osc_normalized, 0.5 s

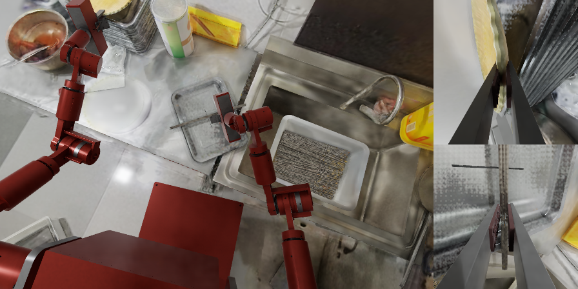R 604 -50 40, 40 26 -88, 75 47 48, 9. L 832 456 180, 87 21 -45, -44 -11 -89, 6. Base. Head 0 40. Camera 289 -110 871, 22 5 -97, 23 -97 0

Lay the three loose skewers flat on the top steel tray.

[-0.003, -0.002, -0.011, 0.000, 0.000, 0.000, 0.45, 0.003, -0.006, 0.001, -0.001, -0.007, -0.004, 0.44, 0.000, 0.000, 0.000, 0.000, 0.000]
